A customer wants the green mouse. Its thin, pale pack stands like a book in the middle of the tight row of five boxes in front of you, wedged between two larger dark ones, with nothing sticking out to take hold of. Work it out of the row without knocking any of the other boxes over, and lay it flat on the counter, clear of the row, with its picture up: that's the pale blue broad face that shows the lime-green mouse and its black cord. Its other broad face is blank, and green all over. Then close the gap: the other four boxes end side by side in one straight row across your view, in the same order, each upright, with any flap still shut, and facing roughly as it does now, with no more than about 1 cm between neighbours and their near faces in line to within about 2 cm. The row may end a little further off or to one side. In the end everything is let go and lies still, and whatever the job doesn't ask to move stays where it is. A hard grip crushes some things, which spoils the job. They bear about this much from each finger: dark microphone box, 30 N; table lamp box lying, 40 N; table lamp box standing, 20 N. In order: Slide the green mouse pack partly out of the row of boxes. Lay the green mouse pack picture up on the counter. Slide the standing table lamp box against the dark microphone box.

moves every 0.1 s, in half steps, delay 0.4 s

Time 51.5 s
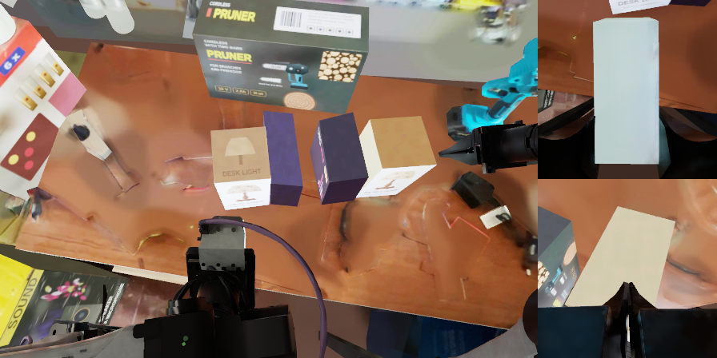C568 R587643320476591533508536407000 L480643268501571570600501498045

L427504511504486480490
L417506520506482477490
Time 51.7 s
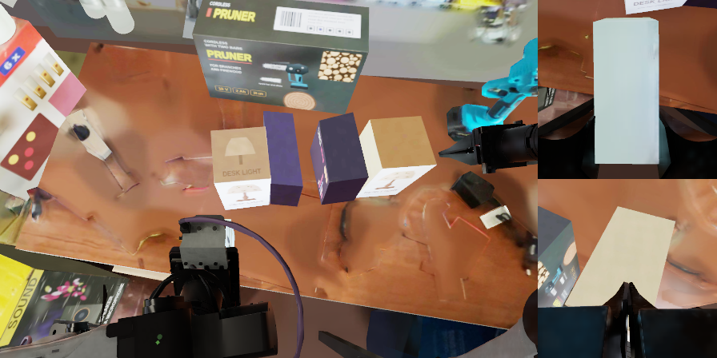C568 R587643320476591533508536407000 L472643268499571570600500501045

L424500530514478467490
L433498539519474460490
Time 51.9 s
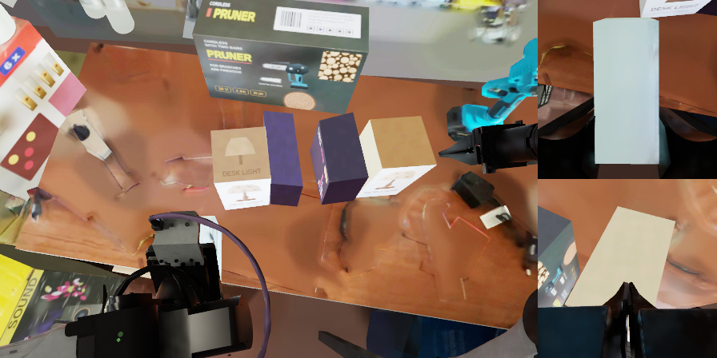C568 R587643320476591533508536407000 L467642269500571571600497503045

L456500531518482471490
L465496537520482468490
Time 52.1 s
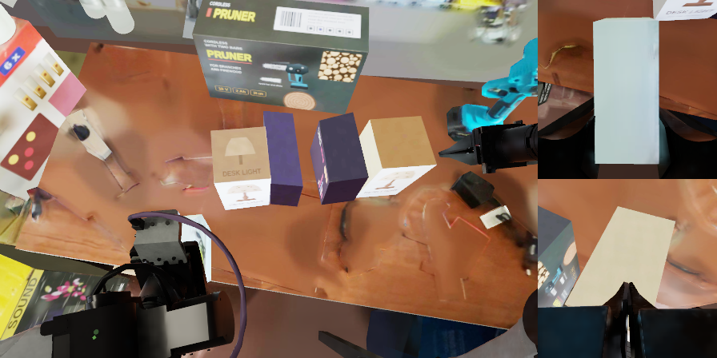C568 R587643320476591533508536407000 L459644270498570571599494509045

L465496545524482466490
L454500556527476460490
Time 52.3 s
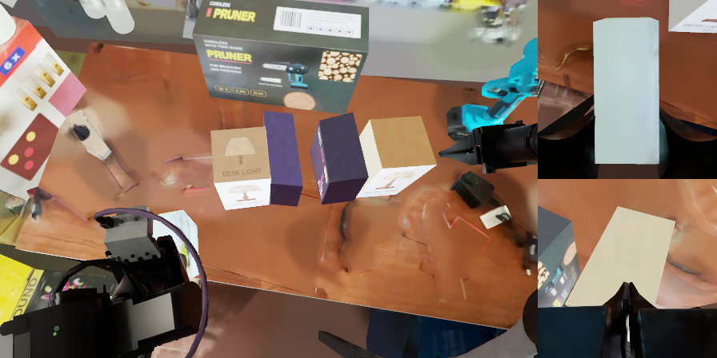C568 R587643320476591533508536407000 L452644273498569573598486517045

L456496559529476458490
L473494564531478456490
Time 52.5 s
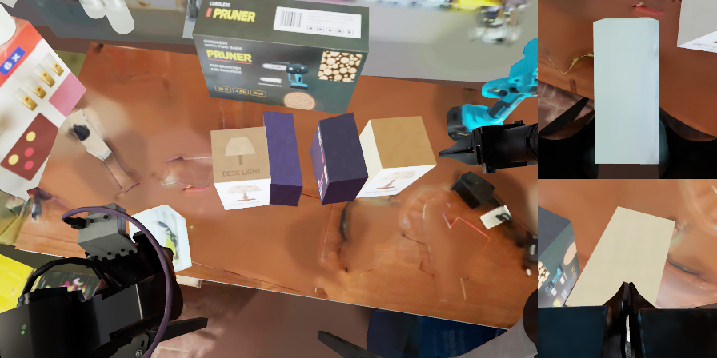C568 R587643320476591533508536407000 L448644275497566575595479521045

L483494565529482454490
L495492571530486450490
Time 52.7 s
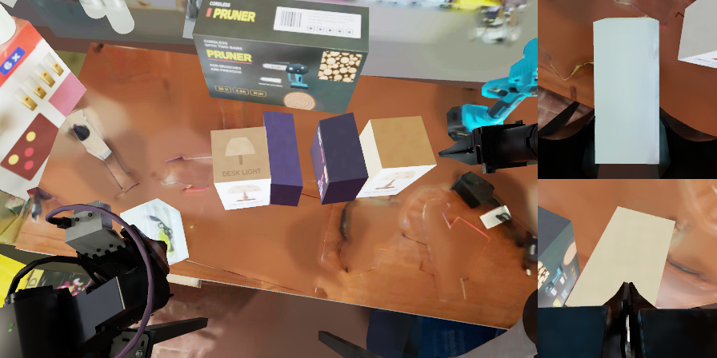C568 R587643320476591533508536407000 L442646279494563578591471530045

L502488576532488447490
L512482583536492445490
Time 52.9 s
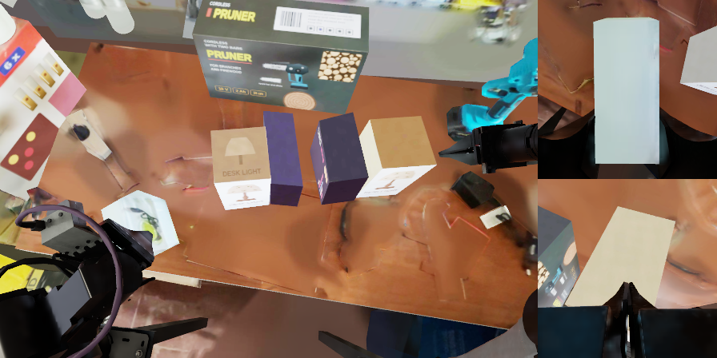C568 R587643320476591533508536407000 L435646283490558581584462538045

L519474589538494443490
L523470595540494443490
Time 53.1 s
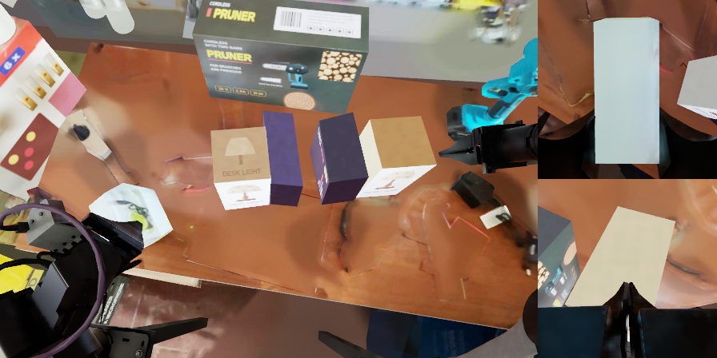C568 R587643320476591533508536407000 L430648288486555582577454544045

L528468600542494441490
L532464604544492439490
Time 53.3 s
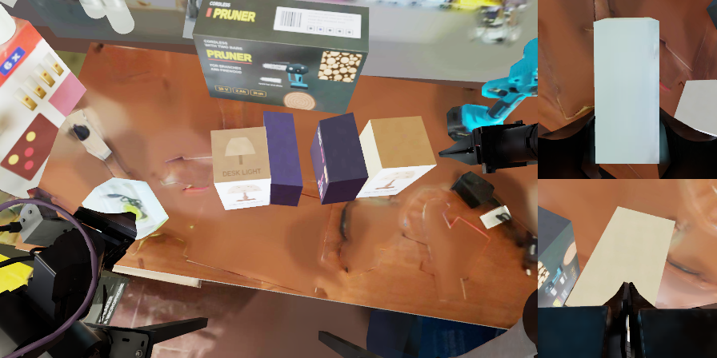C568 R587643320476591533508536407000 L427651292483554583568445549045

L530456608548490438490
L530448610551488436490
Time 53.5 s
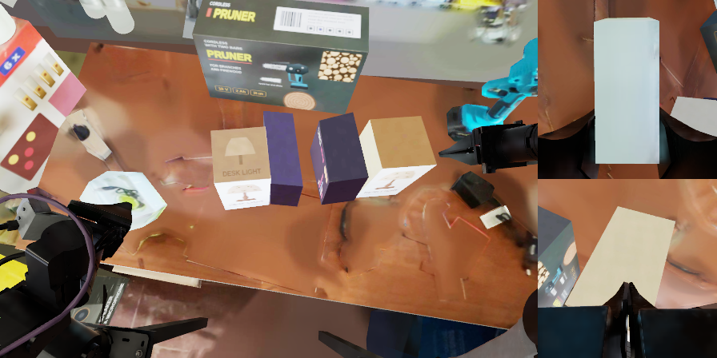C568 R587643320476591533508536407000 L425653298482553583559438552045

L524446609551486436490
L522448605550486438490
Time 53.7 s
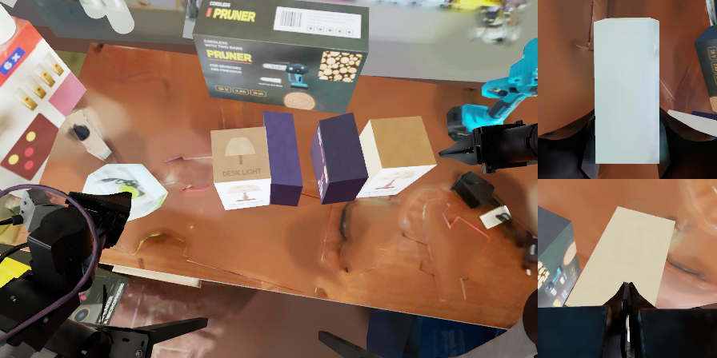C568 R587643320476591533508536407000 L424656304482553583549432554045

L520450603548486440490
L522444575541492455490
